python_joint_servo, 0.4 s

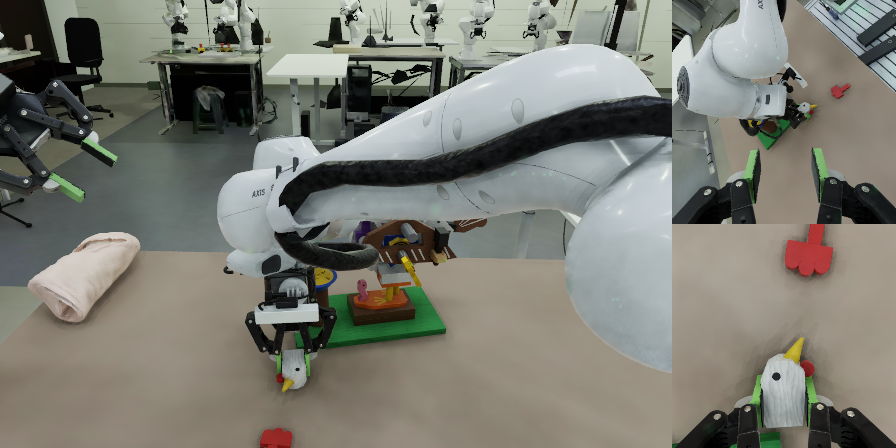R joints 57 35 -14 -86 17 108 -148, 427 88 18, -26 -4 -97, -13 99 0, 37. L joints -58 -60 49 -135 -5 112 110, 388 307 345, 3 -78 -62, -77 38 -52, 50. Camera -112 2 541, 89 4 -45, 4 -100 0
right.servo_j([0.995, 0.614, -0.242, -1.498, 0.299, 1.890, -2.575])
right.gripper.move(0.037)
left.servo_j([-1.020, -1.047, 0.858, -2.360, -0.084, 1.949, 1.927])
left.gripper.move(0.050)

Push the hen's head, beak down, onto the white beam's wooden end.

right.servo_j([0.984, 0.567, -0.235, -1.450, 0.278, 1.800, -2.550])
right.gripper.move(0.000)
